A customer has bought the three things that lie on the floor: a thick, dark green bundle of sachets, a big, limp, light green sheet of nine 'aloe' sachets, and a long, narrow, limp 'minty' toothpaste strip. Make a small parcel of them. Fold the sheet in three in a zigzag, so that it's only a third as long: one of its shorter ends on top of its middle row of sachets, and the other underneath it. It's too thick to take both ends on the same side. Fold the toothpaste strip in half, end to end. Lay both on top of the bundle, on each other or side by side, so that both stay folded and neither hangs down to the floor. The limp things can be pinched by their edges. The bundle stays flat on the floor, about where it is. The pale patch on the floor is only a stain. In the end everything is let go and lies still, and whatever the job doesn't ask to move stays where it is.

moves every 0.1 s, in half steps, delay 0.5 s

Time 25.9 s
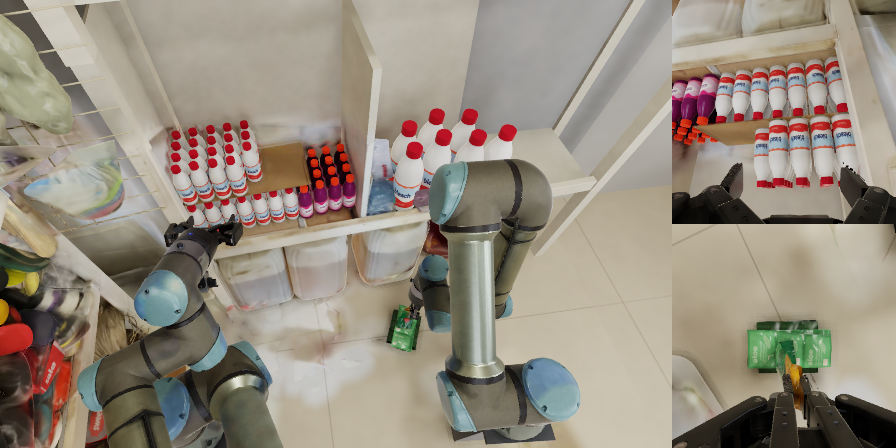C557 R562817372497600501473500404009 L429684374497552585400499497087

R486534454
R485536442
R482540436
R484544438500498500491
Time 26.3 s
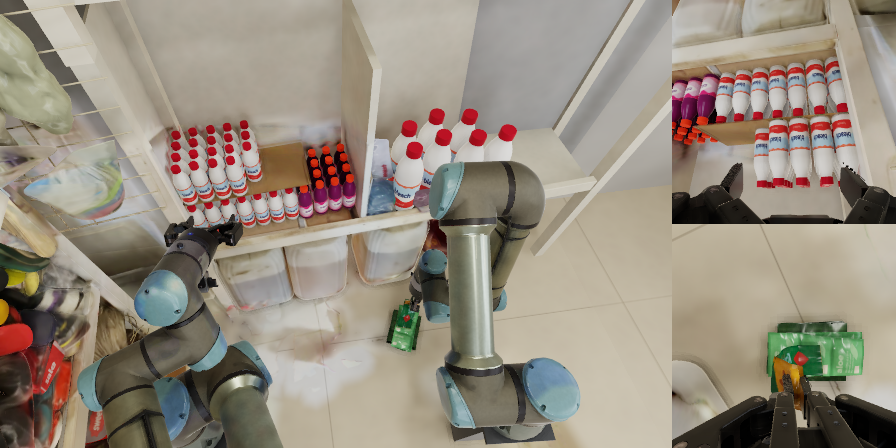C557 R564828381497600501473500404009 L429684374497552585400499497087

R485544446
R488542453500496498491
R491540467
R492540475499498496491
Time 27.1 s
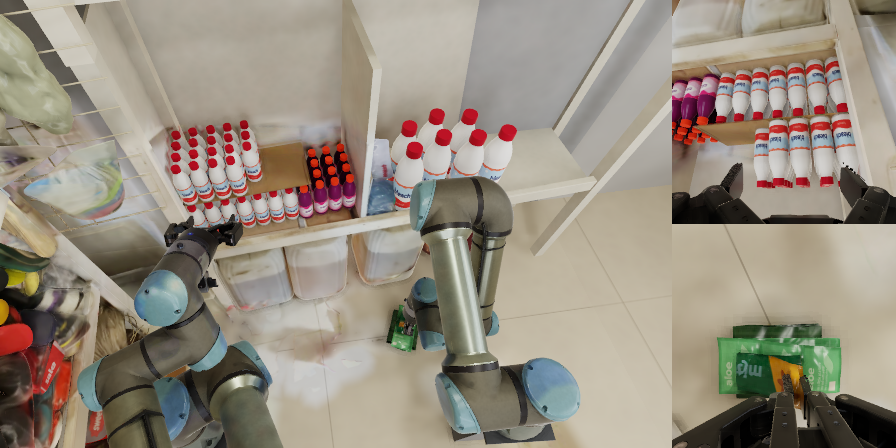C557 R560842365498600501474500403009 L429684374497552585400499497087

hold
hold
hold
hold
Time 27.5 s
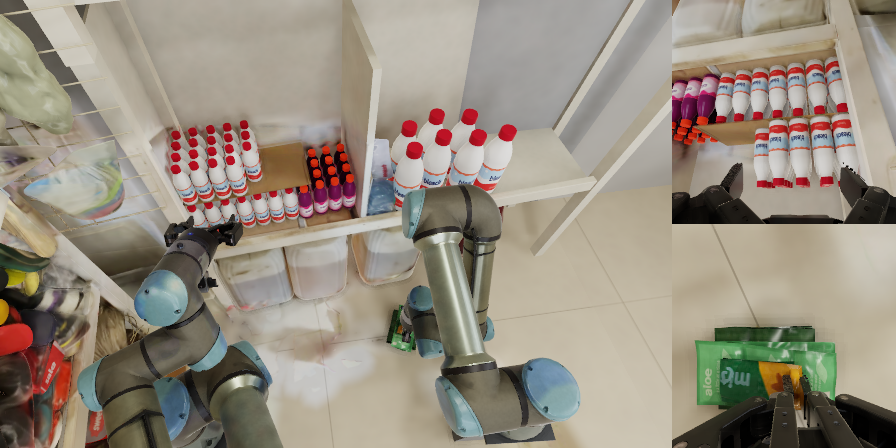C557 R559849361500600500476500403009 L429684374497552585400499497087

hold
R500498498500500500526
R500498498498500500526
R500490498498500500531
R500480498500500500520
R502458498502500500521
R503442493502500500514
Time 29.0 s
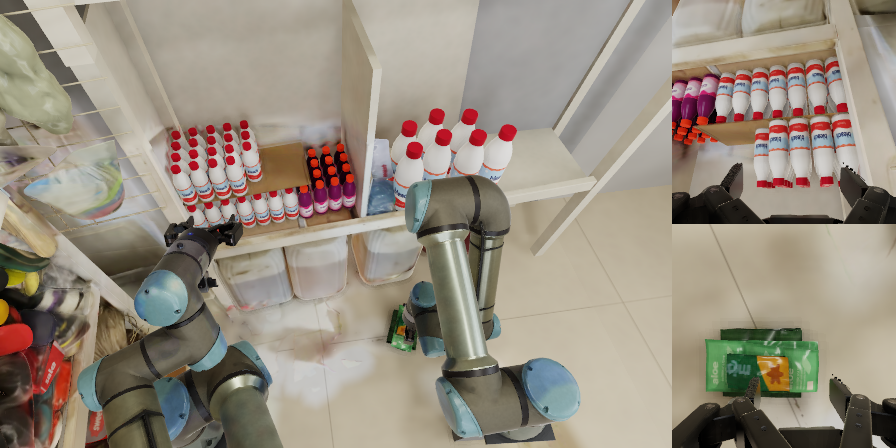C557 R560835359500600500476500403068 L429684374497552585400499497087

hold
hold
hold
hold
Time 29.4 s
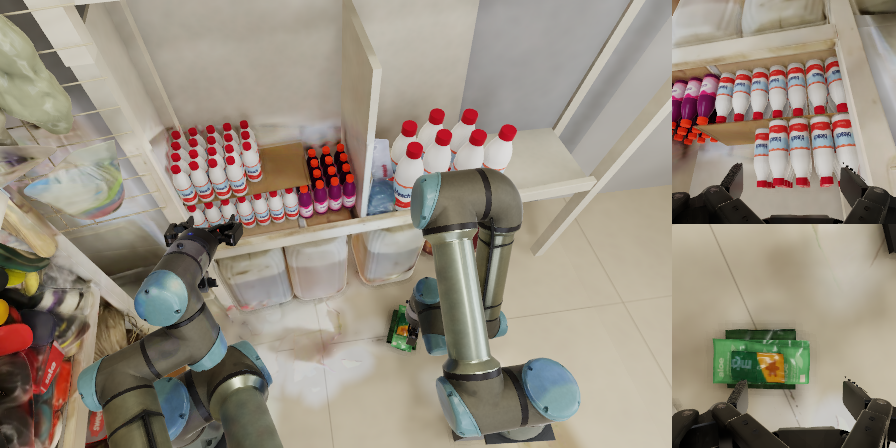C557 R560826358500600500476500403087 L429684374497552585400499497087

hold
hold
hold
hold
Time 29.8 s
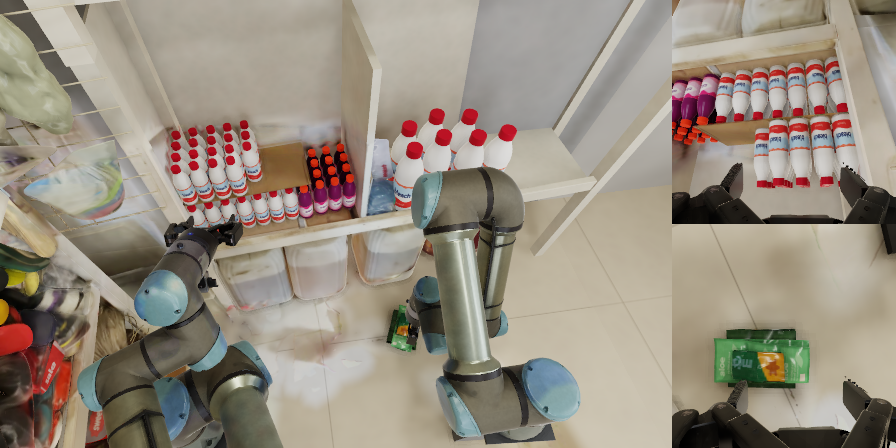C557 R560825358500600500476500403087 L429684374497552585400499497087

hold
hold
hold
hold
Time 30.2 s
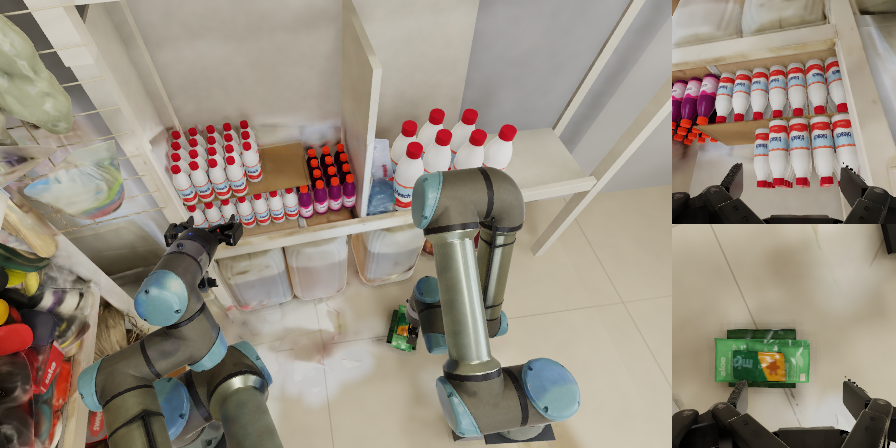C557 R560825358500600500476500403087 L429684374497552585400499497087

hold
hold
hold
hold
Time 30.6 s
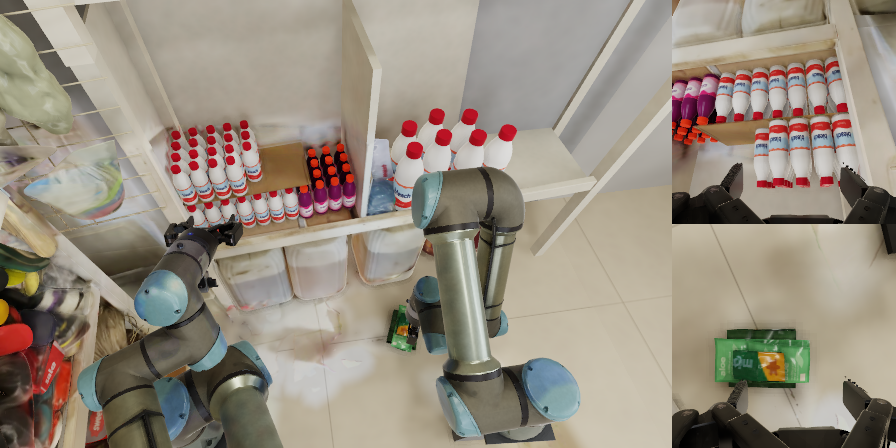C557 R560825358500600500476500403087 L429684374497552585400499497087

done
